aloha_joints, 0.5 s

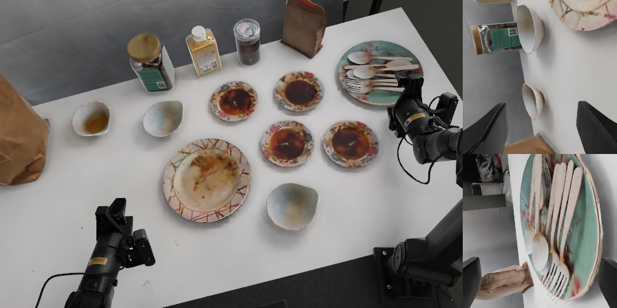R joints -12 107 -32 -19 -44 96, 397 -445 83, 89 -19 -43, -41 10 -91, 94. L joints -10 45 -9 16 -6 78, 252 252 151, 88 -17 -45, -43 14 -89, 50. Camera -19 -13 838, 44 1 -90, -23 -97 -12
[-0.181, 0.784, -0.165, 0.286, -0.110, 1.361, 0.50, -0.212, 1.867, -0.559, -0.332, -0.772, 1.668, 0.94]

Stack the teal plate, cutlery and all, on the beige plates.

[-0.181, 0.784, -0.164, 0.268, -0.110, 1.378, 0.50, -0.216, 1.968, -0.597, -0.319, -0.831, 1.642, 0.94]
